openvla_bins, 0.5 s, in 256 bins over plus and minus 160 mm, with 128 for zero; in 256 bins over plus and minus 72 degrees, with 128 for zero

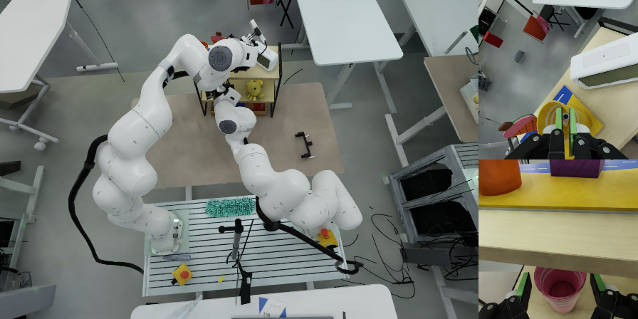R -103 -378 1143, -15 -73 66, 99 -16 4, 79. L 9 -458 935, 19 -51 84, 62 73 30, 7. Camera 1176, -2 -35 -93

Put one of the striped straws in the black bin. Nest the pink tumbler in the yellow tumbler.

128 129 126 129 128 128 71 136 117 73 128 128 128 0
